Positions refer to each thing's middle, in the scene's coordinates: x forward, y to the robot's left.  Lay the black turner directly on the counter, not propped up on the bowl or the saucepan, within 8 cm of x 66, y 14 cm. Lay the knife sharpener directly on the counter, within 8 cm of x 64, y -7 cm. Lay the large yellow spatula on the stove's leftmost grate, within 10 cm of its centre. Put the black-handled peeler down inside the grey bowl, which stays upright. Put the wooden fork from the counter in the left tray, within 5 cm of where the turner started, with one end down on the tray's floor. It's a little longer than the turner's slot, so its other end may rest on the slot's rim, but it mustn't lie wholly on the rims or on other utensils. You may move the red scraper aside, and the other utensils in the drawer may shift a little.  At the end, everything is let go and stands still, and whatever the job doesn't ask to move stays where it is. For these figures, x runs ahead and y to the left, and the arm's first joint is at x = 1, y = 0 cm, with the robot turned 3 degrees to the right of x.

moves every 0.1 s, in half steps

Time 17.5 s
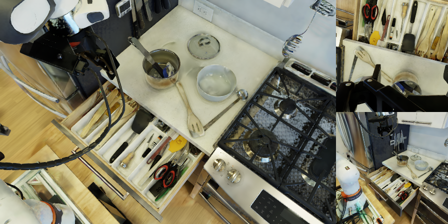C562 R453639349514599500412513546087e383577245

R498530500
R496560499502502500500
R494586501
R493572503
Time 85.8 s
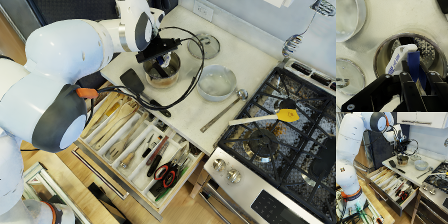C562 R491701412525596512407527476018e436594301

R498496502
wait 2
R502502502
R502502502
R502502502
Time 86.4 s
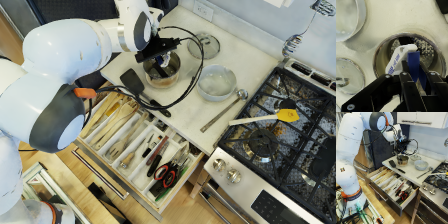C562 R490701412525596512407527476018e435594301

R504502503
R504502503
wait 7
R514502478500516498490
R527502454503532494490
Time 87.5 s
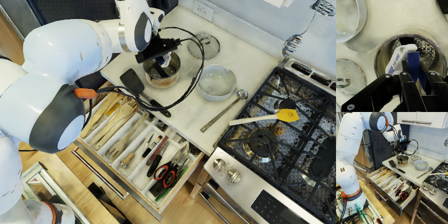C562 R491701412525596512407528477018e435594301

R540506430504544491490
R543504415504550489490
R530496430502538488490
R525494434503540486490
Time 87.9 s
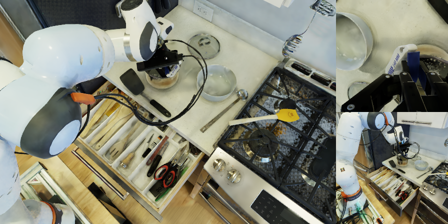C562 R498704401529595508404530500018e435592299

R523496435503544484490
R526502428503550482490
R532508423503552482490
R534514421505554483490
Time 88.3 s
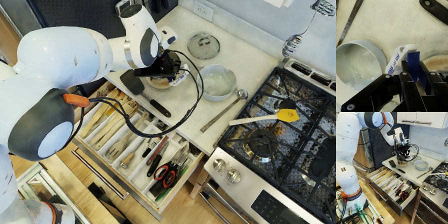C562 R503706392536593502409535523018e433590298

R534520421505554485490
R533532425505550485490
R530542429505544485490
R526544438503538486490
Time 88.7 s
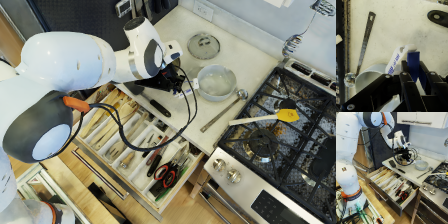C562 R509712380540591494420538546018e433591298

R523556447502534488490
R523568458502534488490
R523578464502532488490
R520584471502526490490
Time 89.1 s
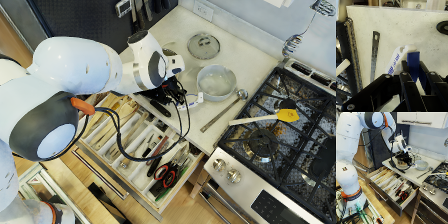C562 R512721372542590488430540559018e435593300

R518582481502518492490
R516572489502512492490
R515548497501508494490
R511538504499504494490
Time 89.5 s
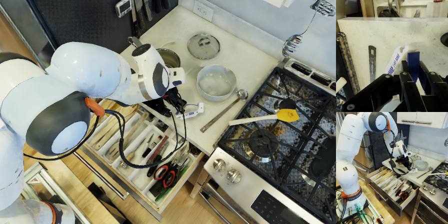C562 R513732369541590486434540564017e438597303

R513528509499502494490
R512526513500500492490
R512526513499500494490
R512526511499500494490
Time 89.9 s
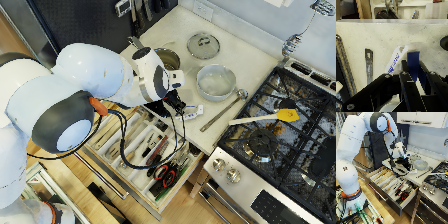C562 R512736369542590486435540564017e439599304

R512518511499500494490
R512516511499500494490
R512516511499500494490
R512518511499500494490
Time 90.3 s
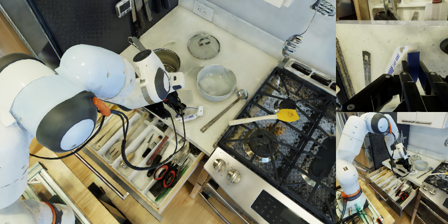C562 R513738369541590486435540565017e440600305

R512516511499500494490
R512512511499500494490
R510508510499498494490
R510504510499498494490
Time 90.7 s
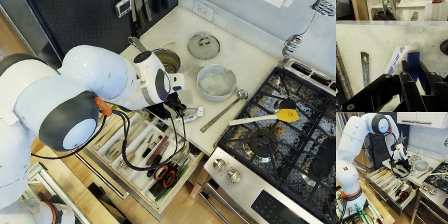C562 R513739369542590486435540565017e441601306

R510504510497500493490
R508504510499500494525
R507502507499500496525
R504502501498500498525
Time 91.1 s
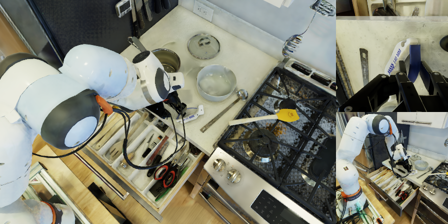C562 R514740370544589487436542564030e441602307

R502500498498500500517
R501498494498502500507
R499498494
R499498496
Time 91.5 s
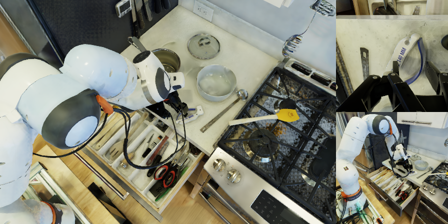C562 R514740370544589486436542564042e441602308

R499498496
R498498498
hold
hold
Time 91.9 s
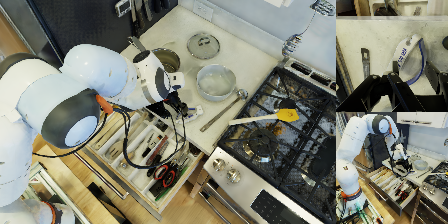C562 R514740370544588486436542564042e440602307

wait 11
R482456498
R465412499
R454416483507498514500
R446436463513494529500
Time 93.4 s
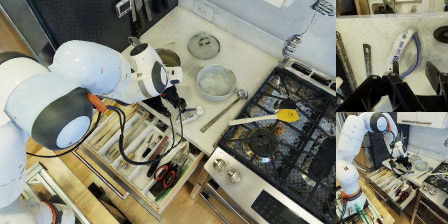C562 R511732372542590487437539567042e438598304

R446480434519492540500
R451516419524490545500
R452540413528490544500
R450550415528490542500
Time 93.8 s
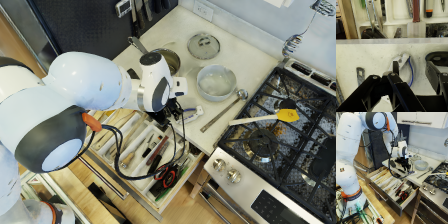C562 R504734362520598496430517569042e440593295

R456540432524490533500
R457536437517492520500
R457534439513496509500
R452538435510498502500
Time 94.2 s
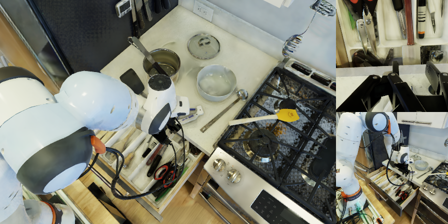C562 R499740353509600502428505569042e443592289

R459528449508498500500
R463526442505498497493
R468526435505500495494
R466532424503500494495
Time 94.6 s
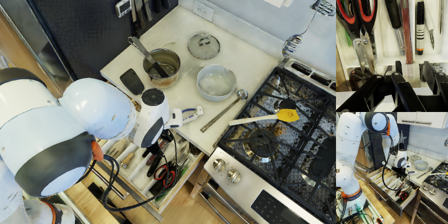C562 R491747344506600504428502570035e444592288

R472524437503502494500
R469526439503502494500
R467528440505504495500
R462534435505504495500
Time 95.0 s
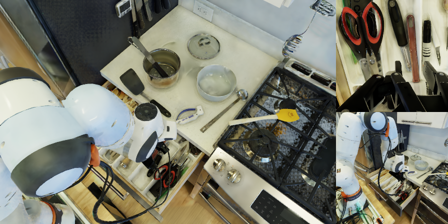C562 R486752334507600503430503571036e444593289

R466530446505504497500
R464534446505502497500
R464540446507502495500
R461544441507502495500
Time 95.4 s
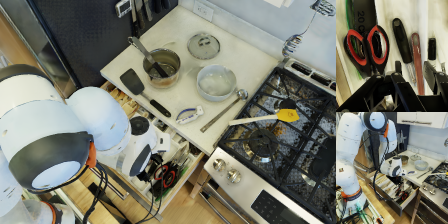C562 R481757325509600504431503573036e443594292

R465540450507502495500
R468538457505502497500
R475532462505500495500
R480528468507500495500
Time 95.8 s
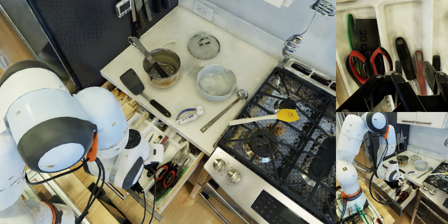C562 R476763318510599504432503573036e443598298

R483524470507502495500
R487520475505502497500
R490516478
R493512482
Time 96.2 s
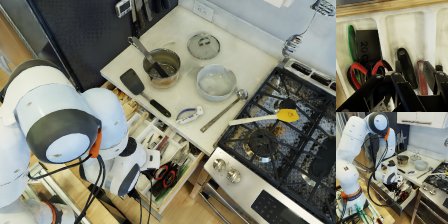C562 R473766314510599505433503574036e444601302

R495510485505500497500
R495510485505500495500
R493510482505500495500
R495508485505500497500
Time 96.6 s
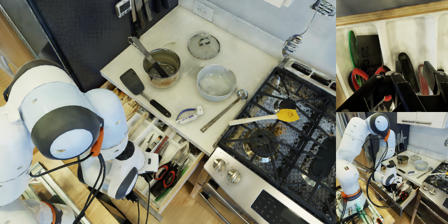C562 R472767312510599505434503575036e445603304

R498504489
R504500493505498497500
R505498495505498497500
R505498497505498497500
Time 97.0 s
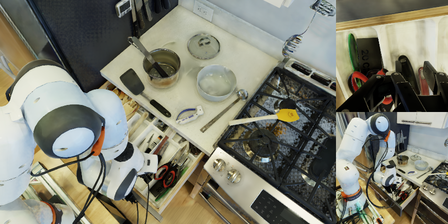C562 R472768312510599506434503575036e445604305

R505498497505498497500
R503498494
R501500496
hold
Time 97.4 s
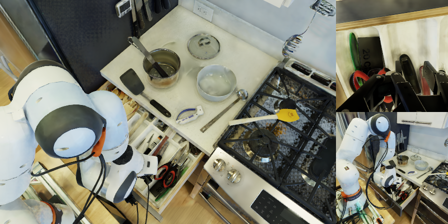C562 R472768311511599507434502575036e445604305

hold
hold
hold
hold
R506528503498498500495
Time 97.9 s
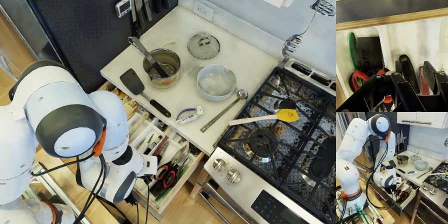C562 R472768311511599508433502574035e446605306

R509558504498498500495
R513580505
R515594507
R512592511
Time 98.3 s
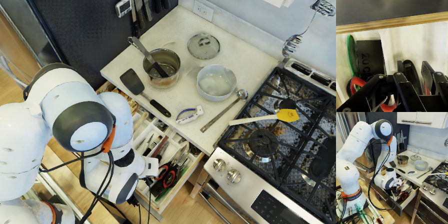C562 R473775310512599507432503574031e448613310

R509584514
R507566516
R507550516
R505532515e520530500
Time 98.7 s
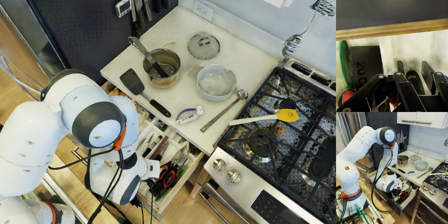C562 R474784311512599506432504573031e451622315

R503520515e518516493
R496512520
R487508524
R480506527
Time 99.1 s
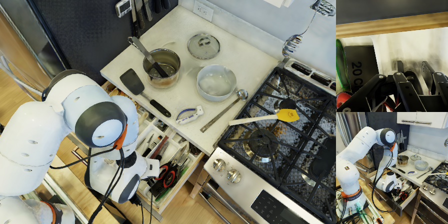C562 R474785312512599506432504573031e451623315

R478506530
R481504525
R489504522
R498504522
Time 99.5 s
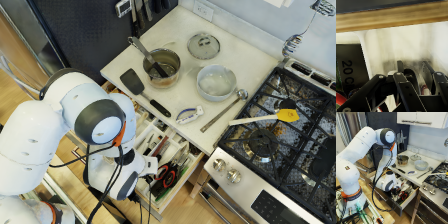C562 R472786315512599507431504573031e450624317

R502504521
R508504522
R510504522e514492482
R512504523e516492481
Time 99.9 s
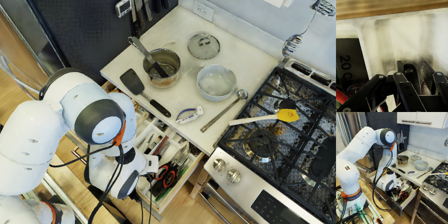C562 R473786317513599507431504573031e450624317

R509504518
R506502513
R500500510
R498500508
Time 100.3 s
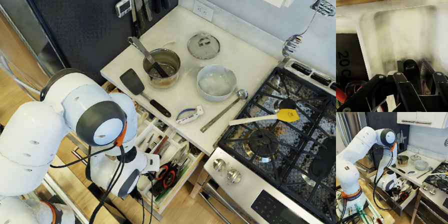C562 R475786318513599507432504573031e451624316

R496500507
R496500507
R496498507
R496498507
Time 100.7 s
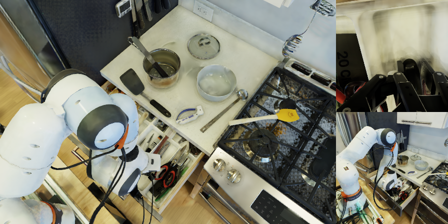C562 R475786318512599507432503574030e452623314

R497498506
R497500504
hold
hold
hold
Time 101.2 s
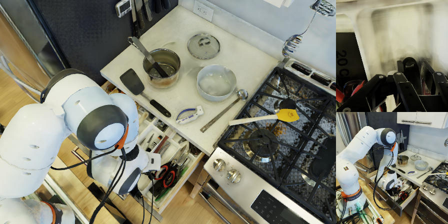C562 R475786319511599507433503574030e452622314

R498500500500500498469
R498500500500500498469
R498500500500500498472
R500500498500500498476
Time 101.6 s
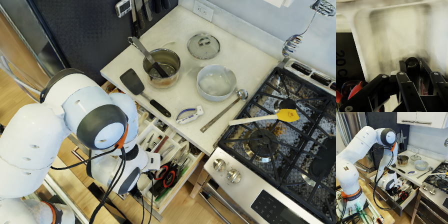C562 R474786319511599507432503574024e452622314

R501500496500500498476
R501500496500500498476
hold
hold
hold
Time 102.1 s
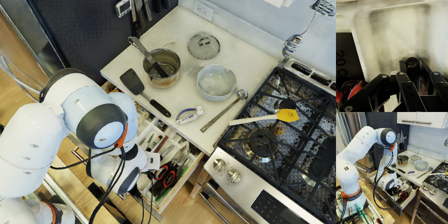C562 R474786319512599507432503574024e451622315

R503502496
R500492488
R498484481502502500490
R496464479501502504490
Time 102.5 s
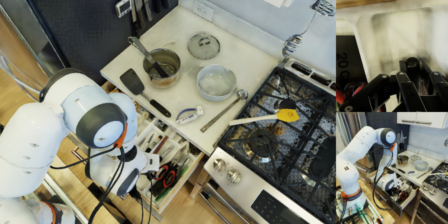C562 R473786317512599507433503574024e451622314

R494446478501500506490
R496420487500500508490
R500400492498500512490
R503370496496500511490
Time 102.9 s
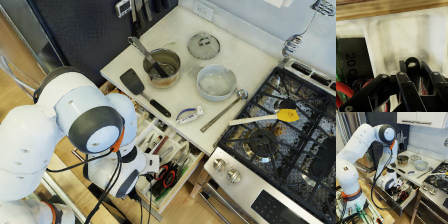C562 R473781316510599507433502574024e451617311

R502346502496500511490
R499328506496500509490
R497316504496500507490
R499356496
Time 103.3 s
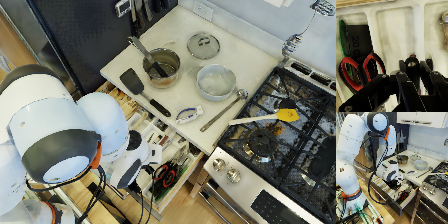C562 R473760320504600506433498574024e444595292

R502356488
R502356482492498500490
R502390482492498500490
R505420476492498498490e407448455
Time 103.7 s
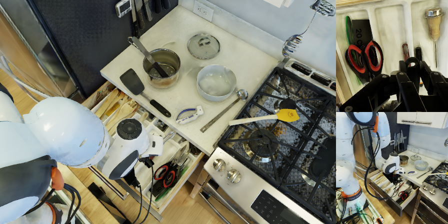C562 R473745321503600507433497575024e434584278

R503452472492496498490
R501474474494498499490
R502484480494498499490
R505486483
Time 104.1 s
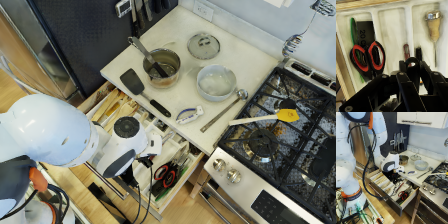C562 R472741320503600505433498574024e428581276

R509486485
R509486487
R508488491
R505492495
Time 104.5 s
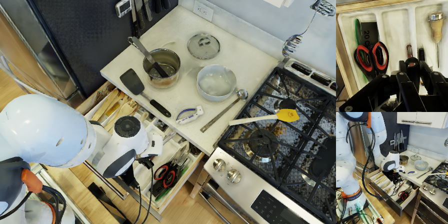C562 R474739318504600504433500574024e427580275

R500496498
hold
hold
hold
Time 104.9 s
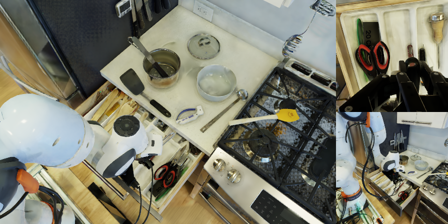C562 R473739318504600503432501573024e426579275

hold
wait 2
R519470530503506505490
R535438558504512509490
R553410584504516513490
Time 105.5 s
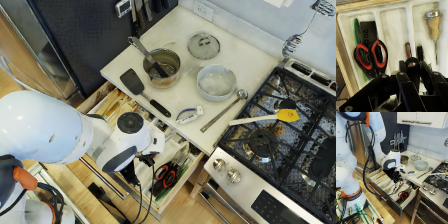C562 R475735321502600504436498576024e424579275

R564392600506516513490
R566394609506516513490
R567406615507514516490
R562430610507516518490
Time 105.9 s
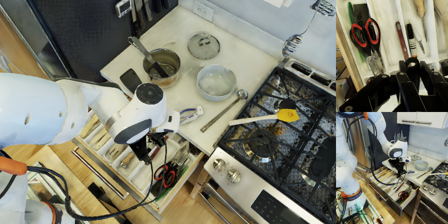C562 R484721333498600504440495580024e419577275

R556452607508520520490
R551470606510524522490
R532492584508518520490
R532500588508518520490
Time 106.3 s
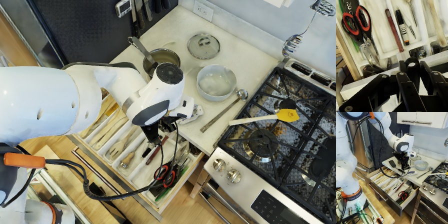C562 R492712344493600506447491584024e424579276

R535500592508518520490
R541496604508520520490
R534500586507516518490
R538502587507516518490
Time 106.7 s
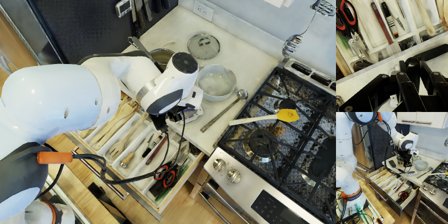C562 R497710355487599510455485588024e433583278

R544504588505518517490
R550504598504520519490
R541508580503516515490
R545512580503516517490
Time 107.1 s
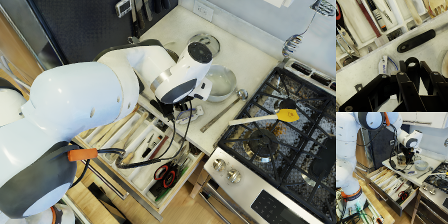C562 R502707365483598514462481590024e440587280

R547514583503518517490
R553510594504520519490
R542514578503516517490
R545516580503516517490
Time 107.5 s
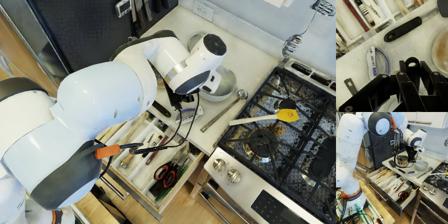C562 R508706375478596518471476593024e448594284

R547520585501516516490e558578558
R552518596501516515490e558588567
R539520581502512513490
R540524587503514515490
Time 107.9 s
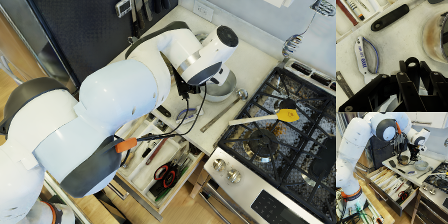C562 R515705384475595520477474594024e454602289

R543528590505516517490
R552530598504520519490
R541530581503516517490
R540554575503514515490
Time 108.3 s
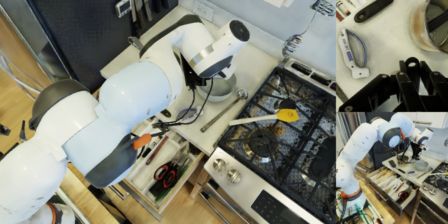C562 R521705393472593523484472595024e460612294

R541574571503512515490
R533570560502508513490
R529582551500506510490
R523584539499504506490
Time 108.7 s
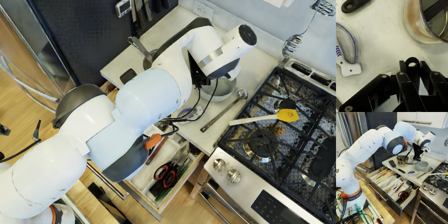C562 R526711399469592525488470595024e464623299

R520584532
R511568525
R510562520
R507556518
